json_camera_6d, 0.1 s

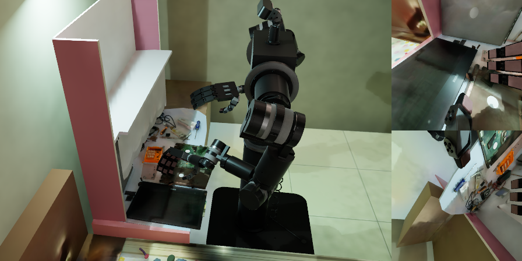R 121 -139 2299, -40 91 -13, -88 -34 33, 117, tips -36 85 166, 68 209 226, 63 236 201, 63 256 169. L -92 244 1959, 21 57 79, 96 2 -27, 88, tips -28 -96 159, 6 -185 189, -3 -212 168, -3 -230 138. Camera 1361, 0 -83 -56
{"right": {"position": [0.121, -0.139, 2.299], "rotation": [-0.253, -0.251, -0.934, -0.881, -0.340, 0.330], "gripper": 0.117, "thumb": [-0.036, 0.085, 0.166], "index": [0.068, 0.209, 0.226], "middle": [0.063, 0.236, 0.201], "ring": [0.063, 0.256, 0.169]}, "left": {"position": [-0.092, 0.244, 1.959], "rotation": [0.172, -0.821, 0.544, 0.961, 0.019, -0.274], "gripper": 0.088, "thumb": [-0.028, -0.096, 0.159], "index": [0.006, -0.185, 0.189], "middle": [-0.003, -0.212, 0.168], "ring": [-0.003, -0.230, 0.138]}}

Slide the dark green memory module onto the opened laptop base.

{"right": {"position": [0.121, -0.139, 2.299], "rotation": [-0.252, -0.250, -0.935, -0.881, -0.341, 0.329], "gripper": 0.117, "thumb": [-0.036, 0.085, 0.166], "index": [0.067, 0.209, 0.226], "middle": [0.063, 0.236, 0.201], "ring": [0.063, 0.256, 0.169]}, "left": {"position": [-0.090, 0.244, 1.959], "rotation": [0.171, -0.822, 0.543, 0.961, 0.019, -0.275], "gripper": 0.088, "thumb": [-0.028, -0.096, 0.158], "index": [0.006, -0.184, 0.189], "middle": [-0.003, -0.212, 0.168], "ring": [-0.004, -0.230, 0.138]}}
